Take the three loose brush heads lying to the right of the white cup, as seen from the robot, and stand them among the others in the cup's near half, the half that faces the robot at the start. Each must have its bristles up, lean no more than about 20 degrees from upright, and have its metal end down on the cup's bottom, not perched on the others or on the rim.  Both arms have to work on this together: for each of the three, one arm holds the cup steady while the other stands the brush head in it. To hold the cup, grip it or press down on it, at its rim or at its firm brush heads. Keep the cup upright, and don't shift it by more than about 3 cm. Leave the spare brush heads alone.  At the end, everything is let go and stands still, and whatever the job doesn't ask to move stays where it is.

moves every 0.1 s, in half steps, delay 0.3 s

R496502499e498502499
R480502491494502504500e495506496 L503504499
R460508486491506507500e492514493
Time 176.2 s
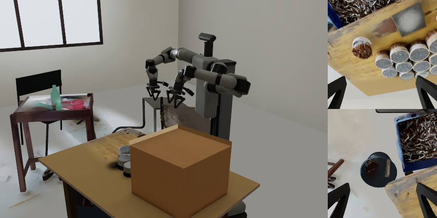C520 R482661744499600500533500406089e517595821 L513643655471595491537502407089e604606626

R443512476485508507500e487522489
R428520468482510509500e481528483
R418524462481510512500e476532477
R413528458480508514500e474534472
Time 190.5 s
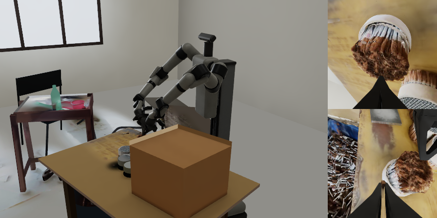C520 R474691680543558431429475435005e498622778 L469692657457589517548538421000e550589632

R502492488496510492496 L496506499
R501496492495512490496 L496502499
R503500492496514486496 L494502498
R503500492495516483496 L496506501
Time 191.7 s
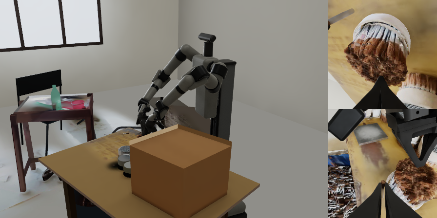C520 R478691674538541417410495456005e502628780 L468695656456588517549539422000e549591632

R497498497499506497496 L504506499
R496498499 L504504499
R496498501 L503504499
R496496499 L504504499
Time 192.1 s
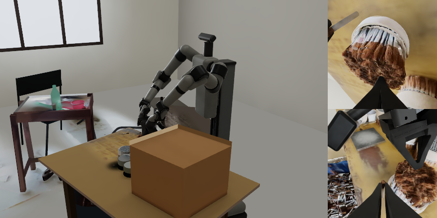C520 R478691673536538415408500461005e502629781 L468696657456588517549540422000e548591632

R496496499 L504504499
R496496501 L504504499
R496496501 L503504499
R496496499 L504504499
R496496499 L503504499
R496496499 L503504499
R496496501 L504504499
R496496501 L503504499
R496496499 L503504499
R496496499 L503504499
R496496499 L504506499
R496496499 L507508498
R496496501 L509510499
R496498501 L511512500
L511512500
L510512501
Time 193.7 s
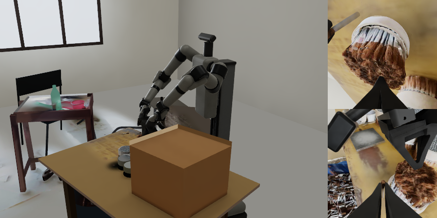C520 R478691673535538414408500462005e502629781 L468696657455588517549540422000e548591632

L513512500
L511512500
L511512500
L511510500
L511510500
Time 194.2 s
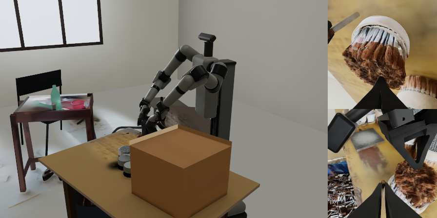C520 R478691673535538414408500462005e502629780 L468696657454587517548540422000e549591632

L510510501
L510510501
L510510501
L510510501
L510510501
L510510501
R497498490 L510510501
R495496479 L510510501
R494498475 L510510501
R494496470 L510510501
R490500475 L510510501
R493502476 L511510500
R496502486 L510510501
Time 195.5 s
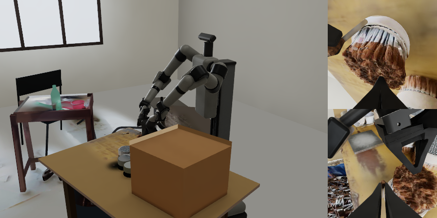C520 R478691670535537414407500462005e502630778 L468696657454587517548540422000e549591632

R496502486 L510510501
R495506485502498501496 L510510501
R498504489 L510510501
R501506490 L510512501
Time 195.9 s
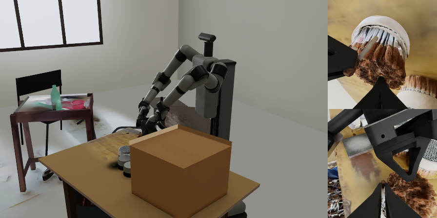C520 R476691666534536414407500463005e502631775 L468696657454587517548540422000e549591632

R501512492 L511510500
R500512489499498502496 L510510501
R507512492 L510510501
R508510496 L510510501
